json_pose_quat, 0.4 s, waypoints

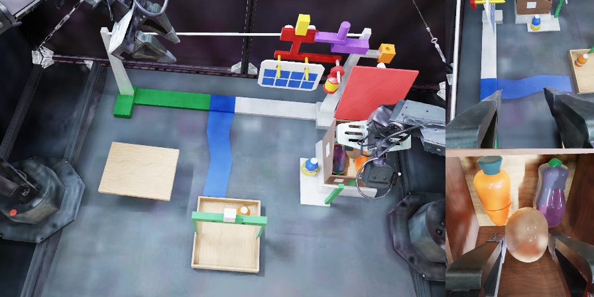R 172 -269 100, 22 2 -98, 0 100 1, 38. L 230 150 318, 0 -76 -65, -100 -1 1, 41. Camera -230 25 838, 44 2 -90, 9 -100 2
{"right": {"position": [0.172, -0.269, 0.100], "rotation": [0.110, 0.000, 0.994, 0.008], "gripper": 0.038}, "left": {"position": [0.230, 0.150, 0.318], "rotation": [0.300, 0.646, -0.638, 0.293], "gripper": 0.041}}

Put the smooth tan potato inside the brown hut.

{"right": {"position": [0.173, -0.270, 0.090], "rotation": [0.106, 0.002, 0.994, -0.002], "gripper": 0.053}, "left": {"position": [0.229, 0.150, 0.318], "rotation": [0.299, 0.647, -0.638, 0.293]}}
